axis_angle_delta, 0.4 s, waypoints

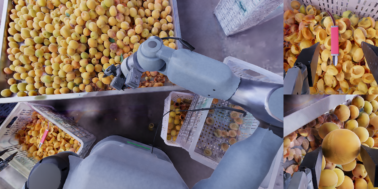R 342 240 530, -22 63 -74, 8 77 63, 45. L -152 638 402, 54 0 -84, 1 -100 0, 50. Camera 209 29 1146, 17 5 -98, 29 -96 0

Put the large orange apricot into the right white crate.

right position: 3.5 -14.2 2.6; rotation: -0.62 0.03 -0.79 9.8; gripper: 3.9
left position: 0.0 0.0 0.0; gripper: 5.0
